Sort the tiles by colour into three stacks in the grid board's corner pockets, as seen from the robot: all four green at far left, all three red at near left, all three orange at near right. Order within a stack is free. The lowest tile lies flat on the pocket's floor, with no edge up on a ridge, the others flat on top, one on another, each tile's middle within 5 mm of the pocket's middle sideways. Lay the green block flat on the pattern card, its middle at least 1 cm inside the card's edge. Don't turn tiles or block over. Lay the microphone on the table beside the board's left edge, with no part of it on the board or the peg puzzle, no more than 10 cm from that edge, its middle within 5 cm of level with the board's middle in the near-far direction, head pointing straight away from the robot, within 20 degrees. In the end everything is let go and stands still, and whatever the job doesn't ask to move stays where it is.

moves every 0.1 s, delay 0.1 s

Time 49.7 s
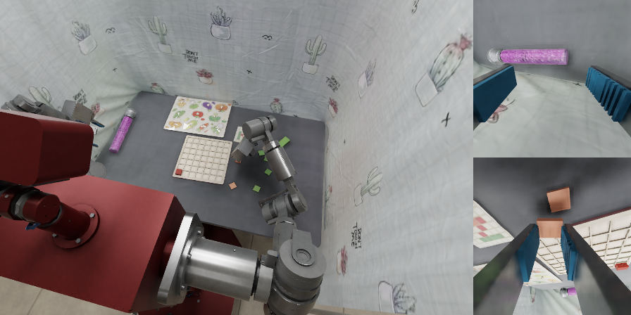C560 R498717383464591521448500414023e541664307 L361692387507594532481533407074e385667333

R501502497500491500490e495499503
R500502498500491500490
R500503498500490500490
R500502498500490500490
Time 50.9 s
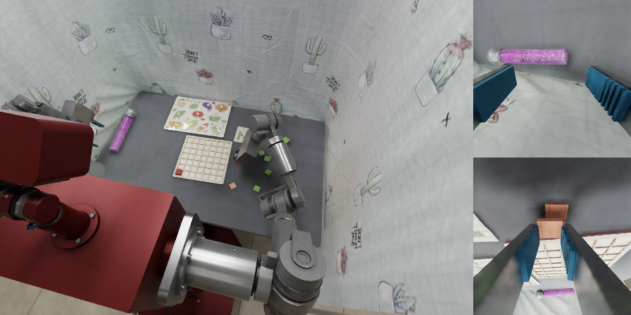C560 R499720380459591512470499405022e540662309 L361692387507594532481533407074e385667333

Re495503499
hold
hold
hold
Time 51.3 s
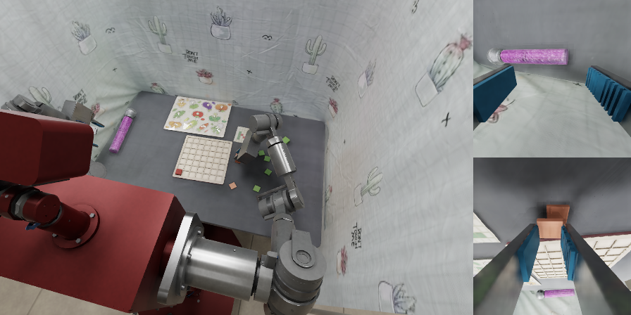C560 R499720381460591513470500405022e539663309 L361692387507594532481533407074e385667333

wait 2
R498503498500501500490
R498506496500502499490
R499507496
R501507497
R501505498
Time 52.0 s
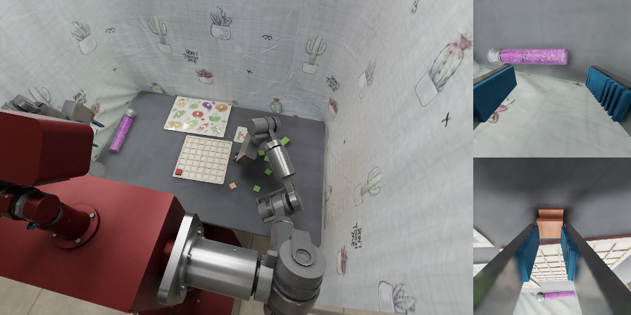C560 R499723379460591513468499405023e539664307 L361692387507594532481533407074e385667333

R501504498
R500502499500500500514
R500500500500500500513
hold
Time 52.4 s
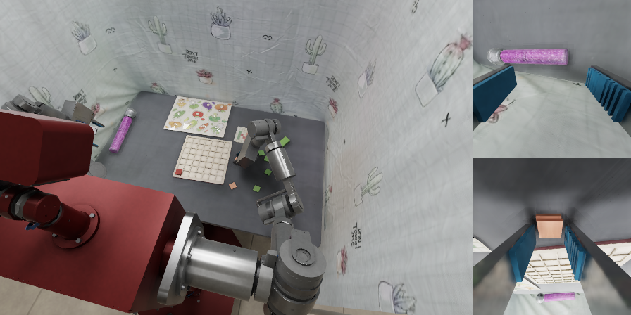C560 R499724378460591513468499405033e539665306 L361692387507594532481533407074e385667333

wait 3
R498500501
R496501501
R497503500
R499505500
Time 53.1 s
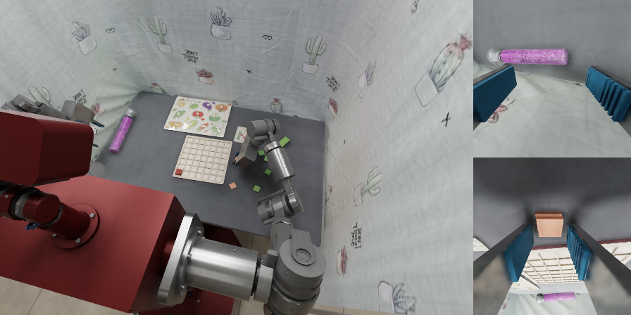C560 R498724379460591513468500405035e539665307 L361692387507594532481533407074e385667333

R500503500500500500479
R499501500500500501479
R499500500500500500492
R500500500500500500492
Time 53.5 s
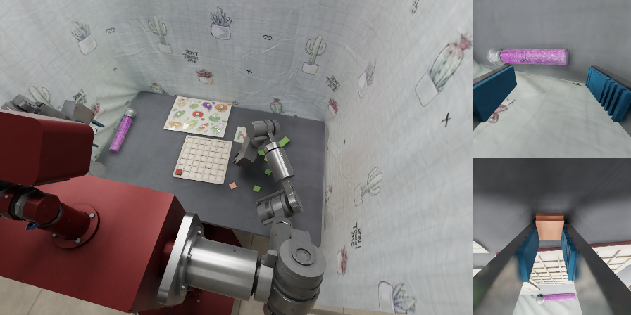C560 R498725379460591513468500405023e538665306 L361692387507594532481533407074e385667333

R500500500500500500492
R500494500
R501490500
R499485490500503500490
R497481479500507500490
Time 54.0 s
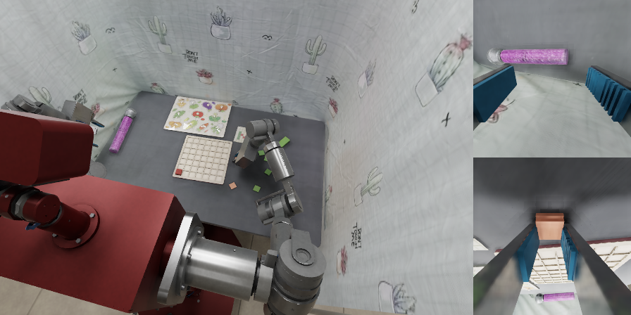C560 R498722378461591514467500405023e539666306 L361692387507594532481533407074e385667333

R496480472500507500490e500520479
R496480468500507500490e497519479
R497486477500507500490
R497492486500505500490
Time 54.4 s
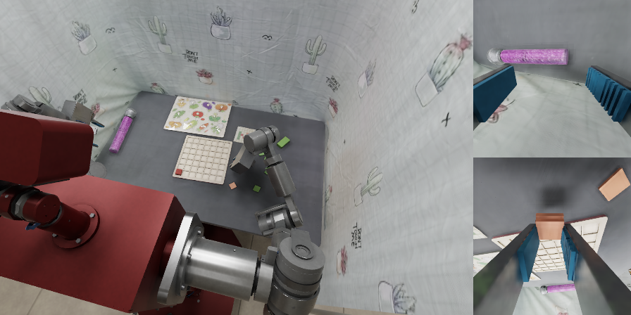C560 R496713367462591518457500410023e539673298 L361692387507594532481533407074e385667333

R499496491500504500490
R499499491500505500490
R499501488500507500490
R498502487500507500490
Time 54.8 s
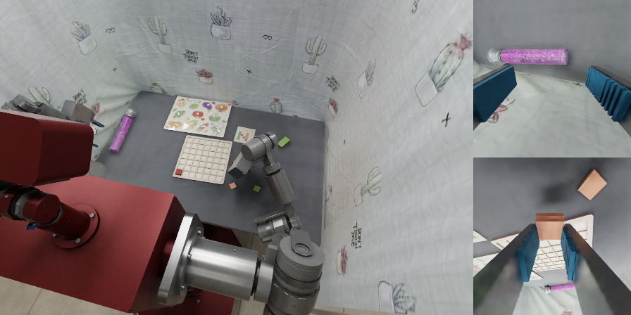C560 R495712362464591521450500414023e539676294 L361692387507594532481533407074e385667333

R498502488500506500490
R498504489500506500490
R499506491500507500490
R499506492500506500490
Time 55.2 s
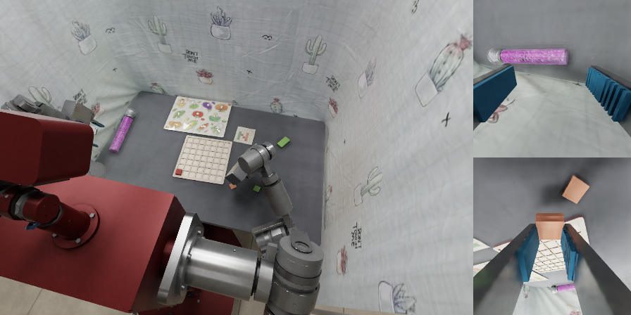C560 R495713357466591525441500420023e537680288 L361692387507594532481533407074e385667333

R499505492500506500490
R499504493500505500490
R500504494500508500490
R500503496500512500490
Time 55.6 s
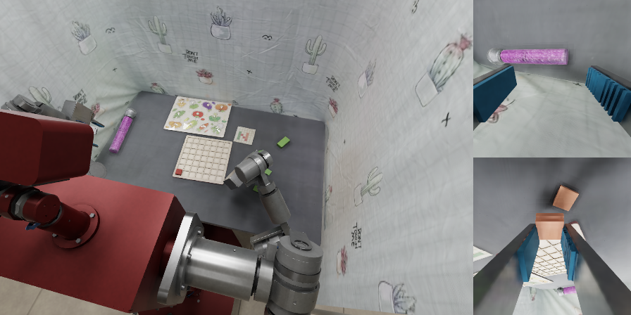C560 R495715354469591528433500426023e536682284 L361692387507594532481533407074e385667333

R500502497500508500490
R499503497500506500490
R499503497500509500490
R499503496500509500490e488505492
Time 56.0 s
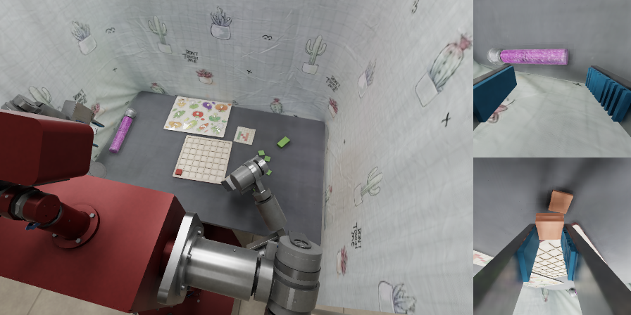C560 R494716352473591532423500436023e533684280 L361692387507594532481533407074e385667333

R500502498500505500490
R500502498500505500490
R500503498500507500490
R500503498500507500490
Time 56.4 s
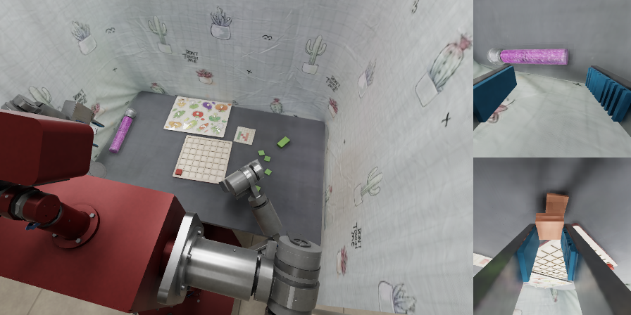C560 R494717351476591535417500444023e530686277 L361692387507594532481533407074e385667333

R500503498500506500490
R499503499499504500490
R499504499
R500504499
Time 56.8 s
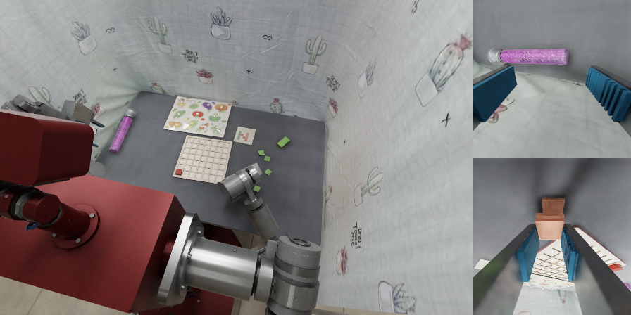C560 R494719351479591536413500450023e528687275 L361692387507594532481533407074e385667333

R500503499500501500490
R500503499
R500504499
R500503500e506500499
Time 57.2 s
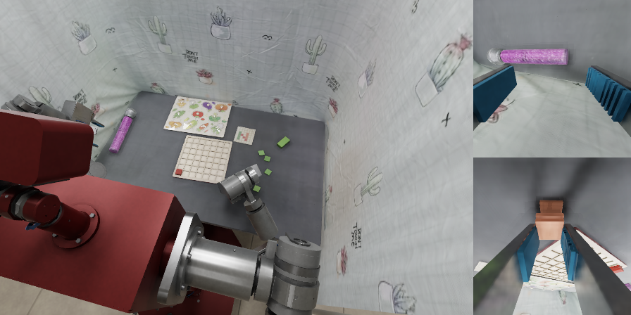C560 R494720350479591536413500451023e528687274 L361692387507594532481533407074e385667333

Re506499501
hold
hold
hold
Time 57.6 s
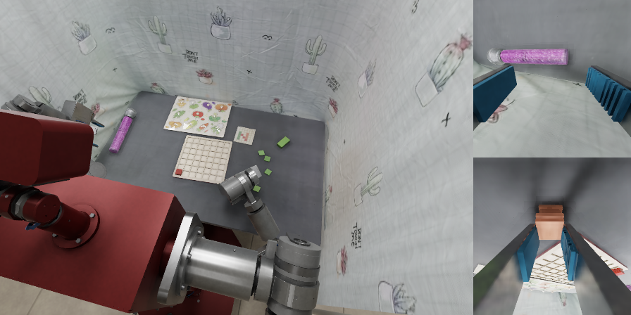C560 R494721350479591536413499451023e529687273 L361692387507594532481533407074e385667333

R500502501500501500490
R500504503500503500490
R500506501
R499507499
R500505499
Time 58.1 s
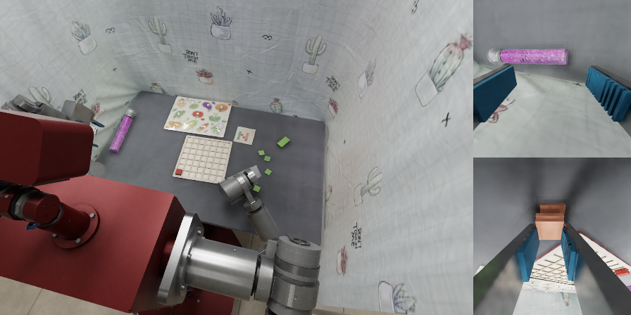C560 R494722351480591537412500453023e529687273 L361692387507594532481533407074e385667333

R500503499
R500502500500500499514
R500501500500500500513
hold
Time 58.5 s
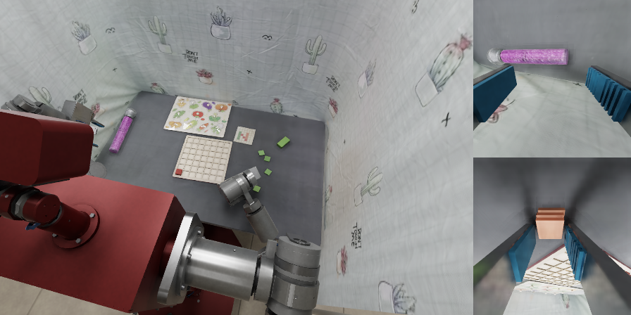C560 R494724351481591537412500453033e529687272 L361692387507594532481533407074e385667333

hold
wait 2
R500502500
R500504499
R500503499500500499479
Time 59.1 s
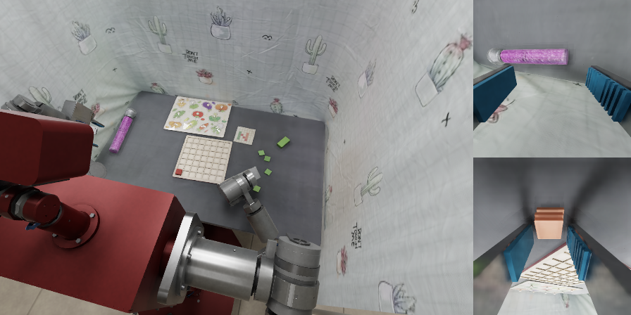C560 R493724350480591537412500453035e529687272 L361692387507594532481533407074e385667333

R500501500500500499479
R500500500500500500491
R500500500500500500491
R500500500500500500491
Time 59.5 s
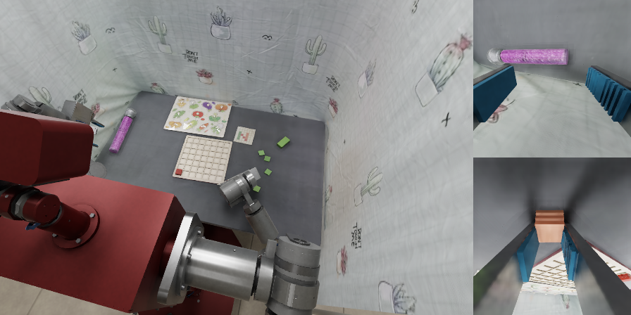C560 R494725350481591537412500453023e528687271 L361692387507594532481533407074e385667333

R500495500
R499489501
R491484507501504501490
R482481514502508501490
R481482515502509501490
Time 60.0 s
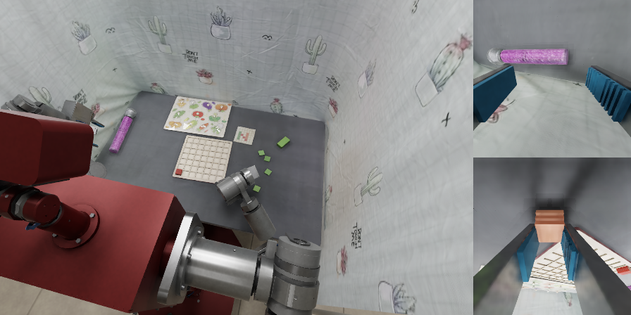C560 R491720352482591538409500458023e526687274 L361692387507594532481533407074e385667333

R482484514502509501490
R487490511502509500490e493495513
R492495506501508500490e501496509
R495498504501505500490
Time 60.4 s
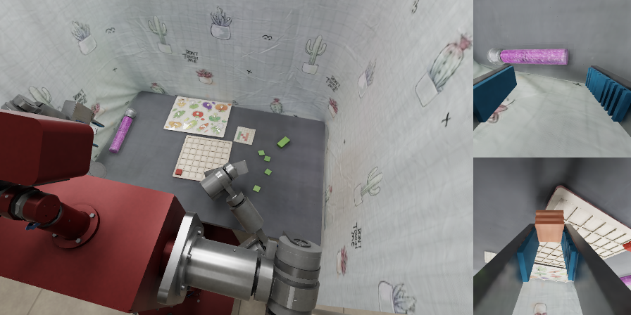C560 R484715357487589543404500471023e519685280 L361692387507594532481533407074e385667333

R497499503502507500490
R498500502502509500490
R497500502502509500490e502499503
R497500502502510501490e504498505
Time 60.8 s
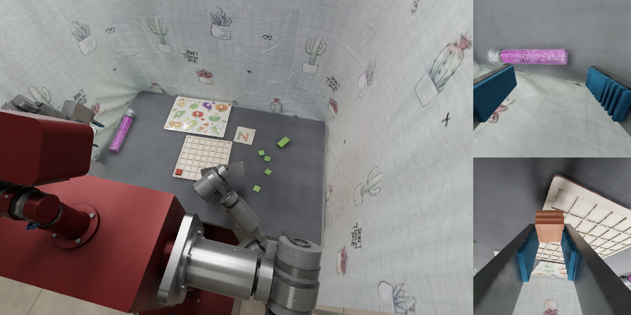C560 R483714359492588546401500483023e517684281 L361692387507594532481533407074e385667333

R498501502502509500490
R498502502501509500490
R498501502502510500490
R498502501502510500490e499498504
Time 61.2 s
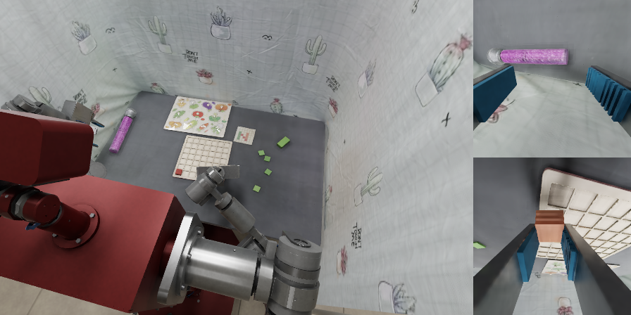C560 R483714360499587549400500498023e516684281 L361692387507594532481533407074e385667333

R498503501502509500490e501498506
R499503501502509499490
R499503499501508500490
R499503499501507500490
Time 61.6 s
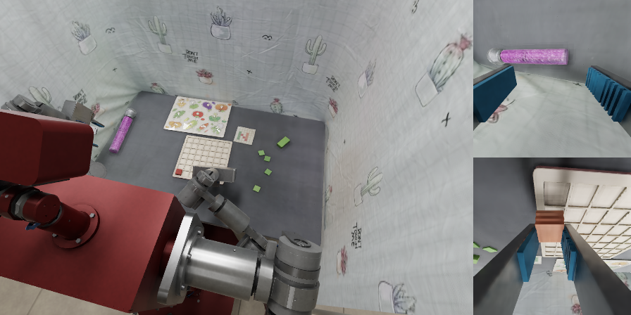C560 R482716360507585552401500513023e515683282 L361692387507594532481533407074e385667333

R499504499501504500490e505498506
R499503499e511498508
R501504499
R500503499
